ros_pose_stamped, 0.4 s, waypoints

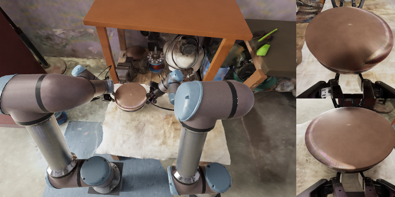R 496 61 42, 0 54 -84, 100 -1 0, 44. L 498 295 43, 0 -54 -84, -100 1 0, 43. Camera -119 42 951, 57 1 -82, 5 -100 2
right_pose: {position: {x: 0.4959, y: 0.0607, z: 0.0418}, orientation: {x: -0.681, y: -0.676, z: -0.197, w: 0.199}}
right_gripper: {position: 0.0436}
left_pose: {position: {x: 0.4976, y: 0.2952, z: 0.0432}, orientation: {x: 0.675, y: -0.681, z: 0.200, w: 0.199}}
left_gripper: {position: 0.0434}

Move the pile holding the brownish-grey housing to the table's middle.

right_pose: {position: {x: 0.4819, y: 0.0445, z: 0.0449}, orientation: {x: -0.689, y: -0.666, z: -0.206, w: 0.199}}
right_gripper: {position: 0.0440}
left_pose: {position: {x: 0.4923, y: 0.2726, z: 0.0450}, orientation: {x: 0.662, y: -0.692, z: 0.199, w: 0.206}}
left_gripper: {position: 0.0439}
